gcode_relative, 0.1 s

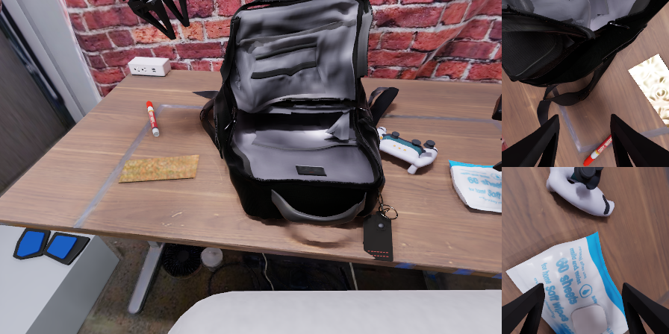R 411 -422 123, 49 7 -87, 77 -49 40, 64. L 602 204 288, 4 -39 -92, -85 47 -24, 44. Base. Camera 64 61 440, 70 0 -71, 0 -100 0

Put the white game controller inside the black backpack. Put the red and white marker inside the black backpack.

T1 G91 G1 X2.2 Y1.6 Z-0.4 A0.4 B0.4 C-0.3 S65.5
T2 G91 G1 X-0.6 Y5.2 Z-3.7 A1.5 B-0.6 C-1.0 S45.0
